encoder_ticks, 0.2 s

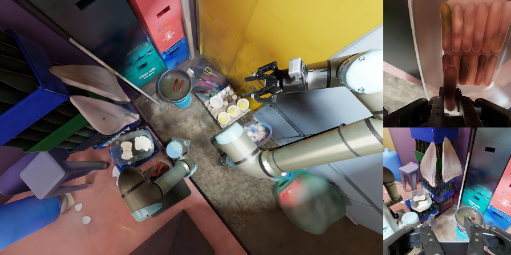R joints 45 -89 36 10 -57 28, 301 -113 913, -4 82 -57, 100 4 -1, 55. L joints 226 -64 133 -133 -98 152, -280 344 136, 40 -20 -89, 27 96 -10, 21. Camera 71 10 1439, 10 10 -99, 16 -98 -8
2560,1032,2456,2160,1398,2370,55,4616,1318,3562,532,935,3782,21

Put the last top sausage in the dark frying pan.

2560,1032,2456,2160,1398,2370,55,4603,1290,3571,551,938,3772,20
